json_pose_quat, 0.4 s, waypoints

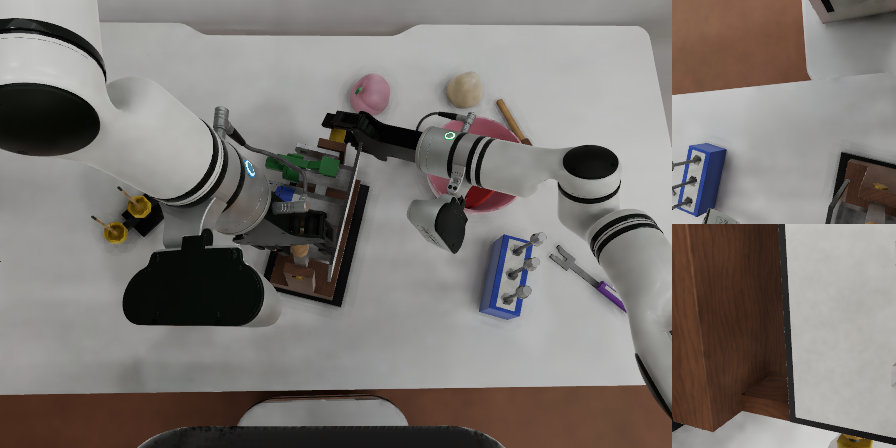R 471 -24 114, 43 76 -49, 13 48 87, 35. L 275 22 262, -2 -34 -94, 6 94 -34, 38. Camera 149 3 782, 27 -3 -96, -1 -100 3
{"right": {"position": [0.471, -0.024, 0.114], "rotation": [0.157, 0.166, 0.846, 0.482], "gripper": 0.035}, "left": {"position": [0.275, 0.022, 0.262], "rotation": [0.004, -0.029, -0.984, 0.175], "gripper": 0.038}}

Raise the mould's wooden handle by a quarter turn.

{"right": {"position": [0.460, -0.044, 0.134], "rotation": [0.153, 0.166, 0.848, 0.479], "gripper": 0.036}, "left": {"position": [0.280, 0.037, 0.282], "rotation": [0.004, -0.027, -0.984, 0.177]}}
